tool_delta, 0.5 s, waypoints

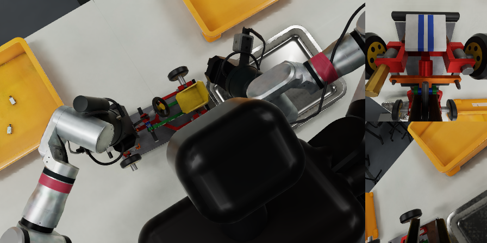R 87 1120 354, -43 70 57, 85 52 -1, 20. L -134 1150 194, 31 94 16, -45 0 89, 8. Camera 1285, 0 98 18, 100 0 0

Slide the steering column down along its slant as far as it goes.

R500501500500500500499 L508499501499501499492
